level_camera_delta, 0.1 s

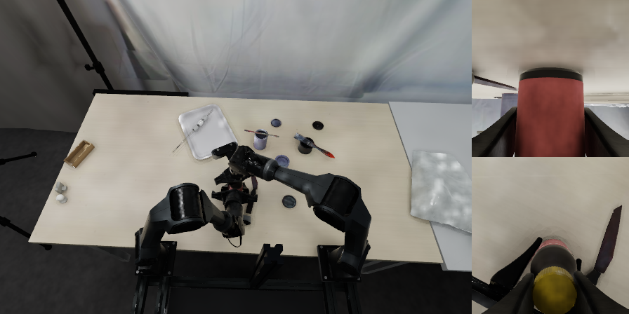R 0 805 402, -9 97 23, 91 -2 42, 30. L 1 891 407, 9 53 84, -99 1 10, 49. Camera 931, 0 86 52, 100 0 0

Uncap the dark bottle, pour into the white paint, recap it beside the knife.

R501505500499526500470 L500500500500500500457
